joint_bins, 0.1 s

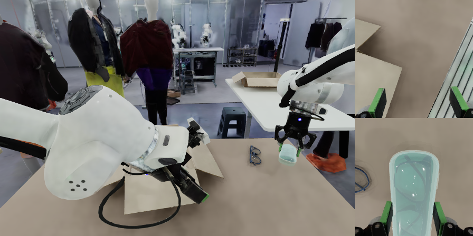R joints -1 13 -6 -108 9 112 21, 565 -443 85, -14 14 -98, -50 -87 -5, 59. L joints -59 -24 -1 -153 1 167 2, 267 -49 194, 31 -52 -79, -86 -51 0, 83. Camera -103 -29 558, 90 4 -43, 3 -100 -3

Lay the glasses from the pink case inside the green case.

127 117 127 115 137 121 141 59 124 144 129 138 126 140 132 255
